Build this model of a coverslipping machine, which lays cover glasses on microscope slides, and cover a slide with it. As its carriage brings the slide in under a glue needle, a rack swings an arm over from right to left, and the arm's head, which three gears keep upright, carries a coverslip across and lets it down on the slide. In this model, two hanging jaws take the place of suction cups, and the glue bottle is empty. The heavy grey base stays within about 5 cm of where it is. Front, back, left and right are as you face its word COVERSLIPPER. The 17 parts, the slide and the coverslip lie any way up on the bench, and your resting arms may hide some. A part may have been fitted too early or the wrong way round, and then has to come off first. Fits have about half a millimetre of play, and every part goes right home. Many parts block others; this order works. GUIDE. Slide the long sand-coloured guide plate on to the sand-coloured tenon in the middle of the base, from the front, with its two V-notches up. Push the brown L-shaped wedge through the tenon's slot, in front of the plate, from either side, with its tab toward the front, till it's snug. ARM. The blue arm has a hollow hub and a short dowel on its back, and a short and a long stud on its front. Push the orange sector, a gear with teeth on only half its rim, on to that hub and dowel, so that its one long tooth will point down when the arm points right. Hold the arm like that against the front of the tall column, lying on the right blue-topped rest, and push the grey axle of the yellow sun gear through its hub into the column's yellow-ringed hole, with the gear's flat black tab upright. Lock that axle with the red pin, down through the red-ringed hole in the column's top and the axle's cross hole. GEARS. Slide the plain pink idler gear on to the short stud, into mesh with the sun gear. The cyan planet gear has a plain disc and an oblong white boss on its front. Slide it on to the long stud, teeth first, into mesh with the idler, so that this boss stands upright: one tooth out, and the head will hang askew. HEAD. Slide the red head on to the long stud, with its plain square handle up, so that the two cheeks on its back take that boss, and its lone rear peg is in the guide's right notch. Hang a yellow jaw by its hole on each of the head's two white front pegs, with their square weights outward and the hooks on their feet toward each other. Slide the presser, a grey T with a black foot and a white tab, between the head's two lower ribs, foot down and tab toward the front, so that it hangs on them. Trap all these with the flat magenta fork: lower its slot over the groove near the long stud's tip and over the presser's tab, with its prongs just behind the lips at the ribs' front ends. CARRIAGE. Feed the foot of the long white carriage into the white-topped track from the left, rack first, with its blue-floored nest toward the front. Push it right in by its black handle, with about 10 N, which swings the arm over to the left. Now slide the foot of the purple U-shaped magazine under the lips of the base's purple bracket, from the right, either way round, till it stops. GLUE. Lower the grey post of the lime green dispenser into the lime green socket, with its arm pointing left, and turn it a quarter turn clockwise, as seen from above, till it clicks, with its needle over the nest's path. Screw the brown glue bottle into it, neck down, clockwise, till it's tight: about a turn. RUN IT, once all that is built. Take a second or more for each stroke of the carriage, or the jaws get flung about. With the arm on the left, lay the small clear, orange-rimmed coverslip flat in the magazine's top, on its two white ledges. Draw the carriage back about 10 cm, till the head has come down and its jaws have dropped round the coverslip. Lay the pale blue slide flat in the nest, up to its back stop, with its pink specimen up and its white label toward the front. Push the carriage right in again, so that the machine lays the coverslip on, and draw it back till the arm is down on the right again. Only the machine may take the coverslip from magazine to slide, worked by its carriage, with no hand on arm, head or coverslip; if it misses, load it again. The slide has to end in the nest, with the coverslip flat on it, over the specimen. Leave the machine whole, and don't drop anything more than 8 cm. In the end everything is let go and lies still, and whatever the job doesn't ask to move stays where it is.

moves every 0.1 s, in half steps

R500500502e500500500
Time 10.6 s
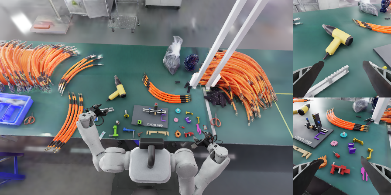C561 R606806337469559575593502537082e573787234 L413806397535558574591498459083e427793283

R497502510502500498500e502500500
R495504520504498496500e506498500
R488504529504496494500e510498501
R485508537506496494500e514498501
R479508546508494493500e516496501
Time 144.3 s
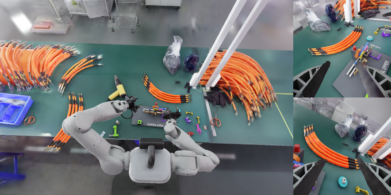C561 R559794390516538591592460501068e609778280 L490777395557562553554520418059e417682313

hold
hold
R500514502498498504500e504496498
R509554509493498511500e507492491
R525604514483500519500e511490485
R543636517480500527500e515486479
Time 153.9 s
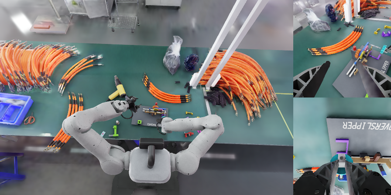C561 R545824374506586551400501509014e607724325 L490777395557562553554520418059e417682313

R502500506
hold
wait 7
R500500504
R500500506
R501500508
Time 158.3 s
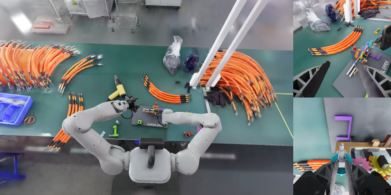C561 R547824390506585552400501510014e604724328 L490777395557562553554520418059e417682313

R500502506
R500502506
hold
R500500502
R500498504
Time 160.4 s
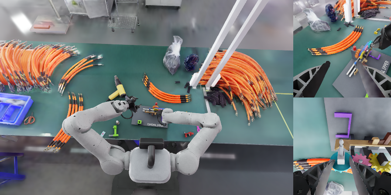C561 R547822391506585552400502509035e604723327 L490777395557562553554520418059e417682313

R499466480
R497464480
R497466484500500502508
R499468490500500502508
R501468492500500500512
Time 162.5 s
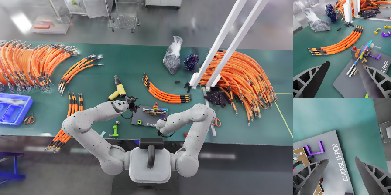C561 R542828353508596526470527409059e581699334 L490777395557562553554520418059e417682313

R677506424470440420500e412450502
R669478452475456430500e424458497
R639464476482472443500e441468494
R588470490492486465500e464482495
R534486496497494486500e486494497
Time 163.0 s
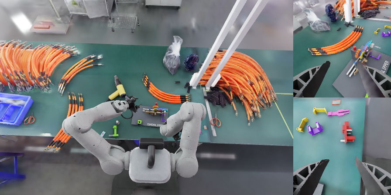C561 R575823344547586518510515402059e566691333 L490777395557562553554520418059e417682313

R508498497
hold
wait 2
R523514506e516512505
R571546513502502502500e549538513
R612570502500504500500e575560515
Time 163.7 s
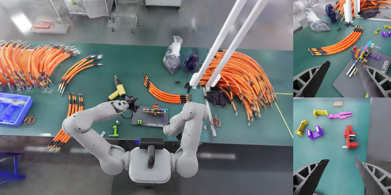C561 R584829346547586520512516402059e571694335 L490777395557562553554520418059e417682313

R605560485e563554510
R551530484e528526504
R512508495
hold
hold
hold
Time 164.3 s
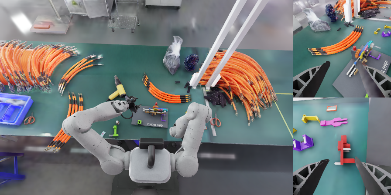C561 R594834344548586518511515402059e578701336 L490777395557562553554520418059e417682313

R506512504500500500467
R512522503500500500467
R516526503500500500481
R512520501e483514511
R512520503500500500492e481514511
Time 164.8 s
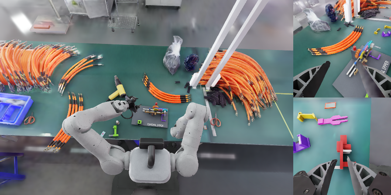C561 R596839345548586518510515402025e577704338 L490777395557562553554520418059e417682313

R515522507500498500492
R512518503500500500495
R510512501
R508512501
R506512502
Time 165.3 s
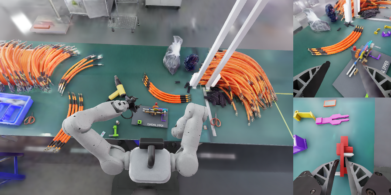C561 R599843346548586519511515402019e577708339 L490777395557562553554520418059e417682313

R506510502
R504504502
hold
R500500498500500500482
R500500498500500500482
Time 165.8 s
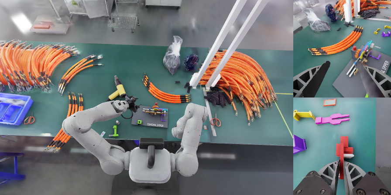C561 R599844346548586519511516402006e577709339 L490777395557562553554520418059e417682313

R500500498498500500495
R500500498498500500495
R500500498500500500495
R500496498
R500492498
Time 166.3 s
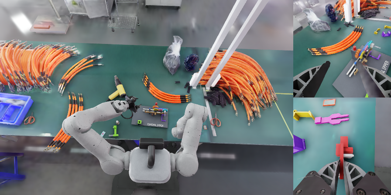C561 R599844346548586519511515402006e577708339 L490777395557562553554520418059e417682313

R500472502
R500454502
R500444504
R500444504
R500466504
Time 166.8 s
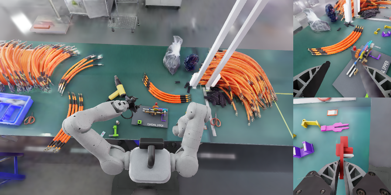C561 R599833346548586518511515402006e576698335 L490777395557562553554520418059e417682313

R500488504
hold
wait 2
R502498500498502500495e500496498
R506498494496512504495e508492493
R507498489497526510495e517486487
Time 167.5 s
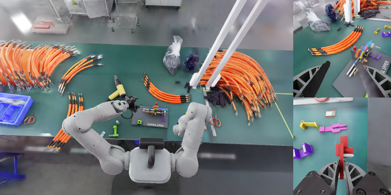C561 R600833345546588514504513401006e577696334 L490777395557562553554520418059e417682313

R505498482495538516495e529482480
R497496482494544524495e534478474
R483494487494550532495e540476467
R468488498495552538495e545476461
R451480509497550546495e547476457
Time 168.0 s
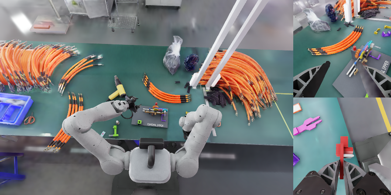C561 R593832340519598491460500408006e586690326 L490777395557562553554520418059e417682313

R436466527500546552495e549478452
R429452539502542556495e549480451
R426438553506536560495e547484449
R430424559510530559495e545488449
R440414562512522557495e541492451
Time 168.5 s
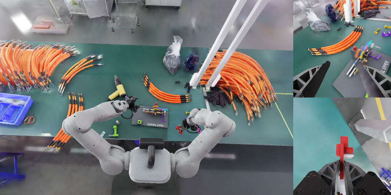C561 R573816350463593496440473425006e598686314 L490777395557562553554520418059e417682313

R450408560514516551495e537496455
R466412553515512545495e531498460
R475422542515506537495e524500468
R486442529512504525495e518502477
R491464517507502516495e511500485
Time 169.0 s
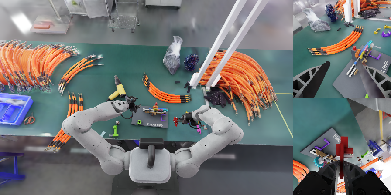C561 R565798360435576509446462425006e604686306 L490777395557562553554520418059e417682313

R498484506503500508495e506502494
R500496504
hold
hold
hold
R488498499500502506495e502504502
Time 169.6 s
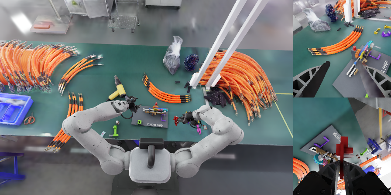C561 R565796361433574510446461425006e605687306 L490777395557562553554520418059e417682313

R454498495497502518495e507516510
R413498490490504535495e515534521
R381490488488508551495e520552529
R369478489484514561495e524566530
R373466495483520569495e526578528
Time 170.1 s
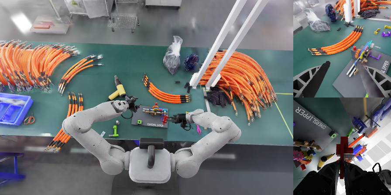C561 R539792361410541513461436434006e609698311 L490777395557562553554520418059e417682313

R390452506483528573495e528588524
R417448518481536571495e529590514
R450450532479540570495e528592504
R483460539480544564495e526588496
R511474543482546553495e523578486
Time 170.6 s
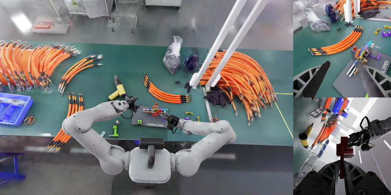C561 R526779371412488546489411455006e616719313 L490777395557562553554520418059e417682313

R529486538483542541495e519564481
R538496531484536531495e515550479
R536502522488528523495e511536483
R521504511493518515495e505524490
R506500502498506506495e502512496
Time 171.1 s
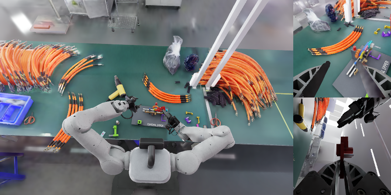C561 R534778377432476569499406466006e619730309 L490777395557562553554520418059e417682313

hold
hold
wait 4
L506504496498502498500e500502502
L521512483491504493500e499510510
L544524467485506483500e496522522
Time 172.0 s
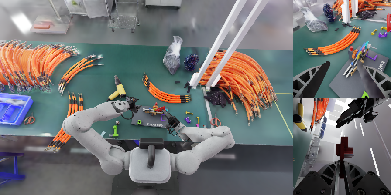C561 R534778377432476569499406466006e619730309 L493778392561562550553515417059e416684315

L565534451476508474500e492536533
L580540436470510466500e491550541
L587536428465508458500e489562545
L591530420461506453500e487572545
L589518420458504449500e487582543
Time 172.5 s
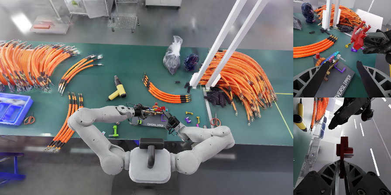C561 R534778377432476569499406466006e619730309 L515784375584546529544472415059e414698324

L581504424458502445500e485592537
L570492435458498443500e484598529
L553486450458492441500e483602519
L534482466460486443500e483604509
L515484481462480446500e482602497
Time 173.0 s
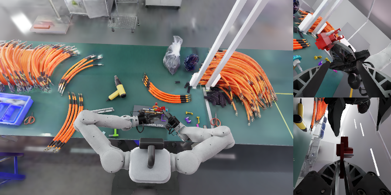C561 R534778377432476569499406466006e619730309 L530779363597505525521427435059e410722330

L498486494464476450500e481598489
L482494503469474454500e483592481
L471502512473472460500e484584475
L461512517476472468500e486572471
L455518517478472473500e486560469
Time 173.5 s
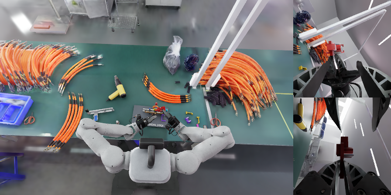C561 R534778377432476569499406466006e619730309 L524776366584479550502410457059e406742325

L455522515483474479500e488550469
L463522511485480485500e490540473
L470518506489486489500e492528478
L480512503494490494500e495516486
L490508503e498506494
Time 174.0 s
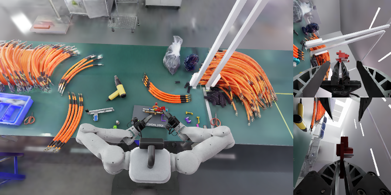C561 R534778377432476569499406466006e619730309 L516780368574475563498406466059e404750320

hold
hold
hold
hold
L513494511500498500477
L523490520500496500477
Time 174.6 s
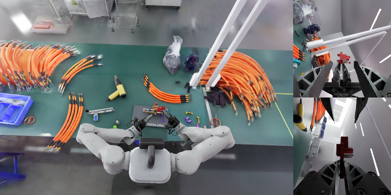C561 R534778377432476569499406466006e619730309 L517779370573476564499406466043e405750320

L527488518500498498488
L521490515500500498491
L517492513500500500491
L515494513500500500495
L513494509
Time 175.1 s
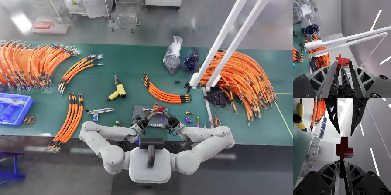C561 R534778377432476569499406466006e619730309 L521778373572476565498406467028e408751323

L511496507
L511496509e502508498
L509496507e502510496
L506500506
L506502506
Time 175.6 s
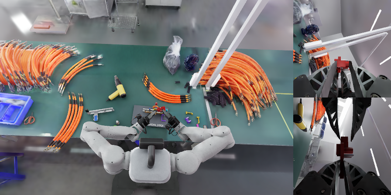C561 R534778377432476569499406466006e619730309 L523777375572476565498406466028e409752324

L506500502
hold
L502500500500502500472
L502500500500502500472
L500500500502500500485
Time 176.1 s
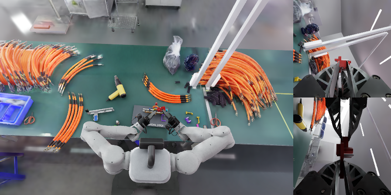C561 R534778377432476569499406466006e619730309 L524777375572476565498406467016e409753324

L500500500502500500485
L500500500500500500485
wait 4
R500502500500500500523
R500502500500500500523
R500502500500500500516
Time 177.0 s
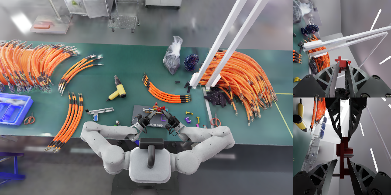C561 R534778377432476569500406466027e619730309 L524777375572476565498406466016e409753324

hold
hold
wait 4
R508502493
R513504487
R519506485
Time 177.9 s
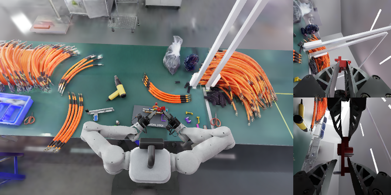C561 R535779376432476569499406466028e620730308 L524777375572476565498406466016e409753324

R515502487
R513502487
R511502487
R511502489
R509500489
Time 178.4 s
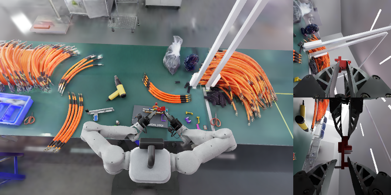C561 R538780373432476569499406466028e621731305 L524777375572476565498406466016e409753324

R509500489
R507500491
R506500496
R507494491500500500516e510500475
R511488487500500500516e516498465
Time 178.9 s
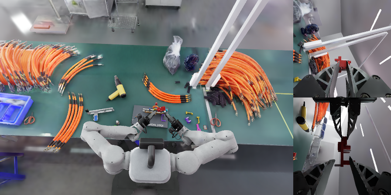C561 R540780371431476568499406466035e623731302 L524777375572476565498406466016e409753324

R515482489500502502524
R513482489500500500516
R508490493500500500508
R502494500
hold
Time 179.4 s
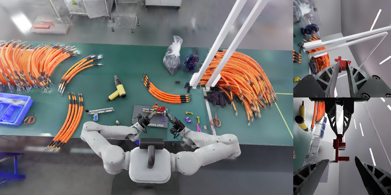C561 R542777369432476569499406466058e625729297 L524777375572476565498406466016e409753324

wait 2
R498506496502494494500e498494504
R496528494506482477500e491480521
R506558494513466453500e483460541
R534582496517456431500e474438552
R583590506520454414500e465420551
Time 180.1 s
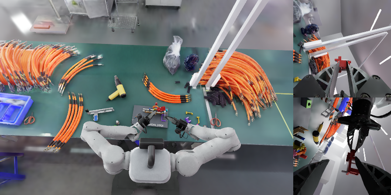C561 R545791366411501545476415454059e621720304 L524777375572476565498406466016e409753324

R634578519518456409500e461410539
R671552530514466409500e460410525
R669520534511478423500e465422510
R618498526507490449500e478448502
R553494512503498480500e492478499
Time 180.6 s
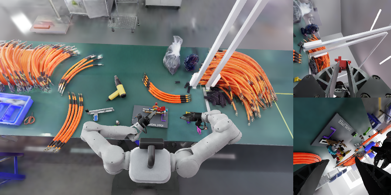C561 R578800370419553526444445438059e613702310 L524777375572476565498406466016e409753324

R514498503
hold
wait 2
L512498495502504502490e504498506
L543494481510518505490e517492521
L585492460519538511490e537484542
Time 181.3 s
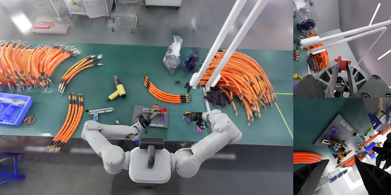C561 R579800371420554526444446438059e613702310 L530776372579475556497407462016e412751327

L614498440527552520490e556472558
L627512421538562531490e573456569
L624540409547570543490e587440572
L604572411554574556490e599424569
L570604433563570568490e606408559
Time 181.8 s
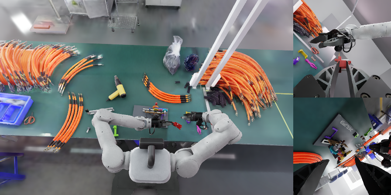C561 R579800371420554526444446438059e613702310 L558789350600503493497427432016e432738342

L528622474569564575490e611398544
L490626525574554579490e610396526
L461608575578544577490e603400511
L446578610575534571490e594410497
L446540624566524560490e579424488
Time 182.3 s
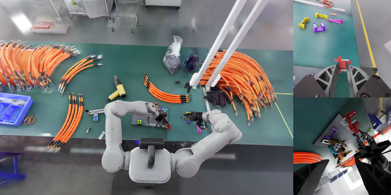C561 R579800371420554526444446438059e613702310 L551817362563575482495480402016e456715348

L455512609551516543490e559444486
L475498572532508524490e535466490
L490498531515502511490e516486495
L499500508
hold
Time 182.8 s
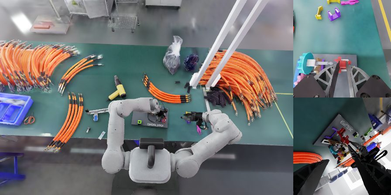C561 R579800371420554526444446438059e613702310 L545818375549587495492499400016e463708346

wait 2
L504500504
L505500510
L503500512502498498490
L503502510
L502500506
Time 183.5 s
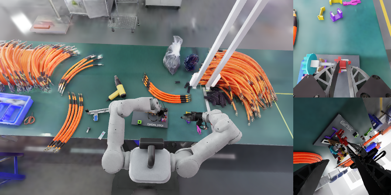C561 R579800371420554526444446438059e613702310 L546818377550587497493500400016e464709346

hold
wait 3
L502502500
L502502502
L502500504
L500500506
